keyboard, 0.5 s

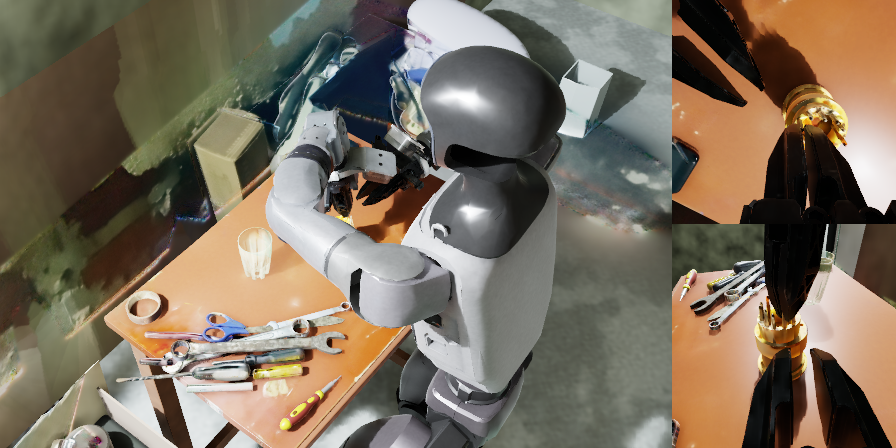R 39 978 910, -77 21 -60, -61 2 79, 12. L 7 967 874, 18 98 -2, -6 -1 -100, 2. Camera 1049, -1 75 66, 100 1 0

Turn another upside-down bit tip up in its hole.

R> x1 L> r15 x2
